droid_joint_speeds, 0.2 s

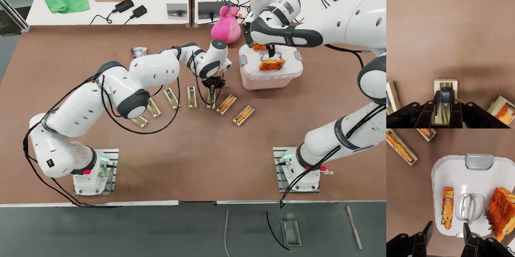R joints 9 -1 20 -119 -23 107 -56, 482 -368 288, 4 -42 -91, 100 8 0, 53. L joints -61 58 7 -65 -9 123 -45, 428 -108 35, -1 0 -100, -14 -99 0, 17. Camera -233 21 1052, 38 -1 -93, -2 -100 0

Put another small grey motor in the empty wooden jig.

[0.01, -0.02, 0.00, -0.04, 0.05, 0.04, -0.07, 0.07, 0.00, 0.01, 0.00, 0.00, 0.00, 0.00, 0.00, 1.00]
